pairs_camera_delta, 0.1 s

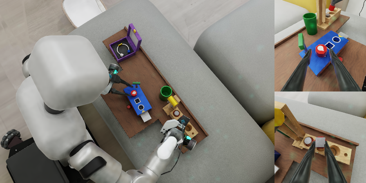R 182 115 1019, 44 -48 76, 85 51 -17, 17. L -36 -5 1075, 91 35 25, -27 92 -29, 37. Camera 1145, 0 -30 -95

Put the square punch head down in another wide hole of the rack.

R: position x=+1 y=+1 z=+5 rotation rx=-0.1 ry=+0.0 rz=+0.1 grip=-17 | L: position x=+0 y=+0 z=+0 grip=+1
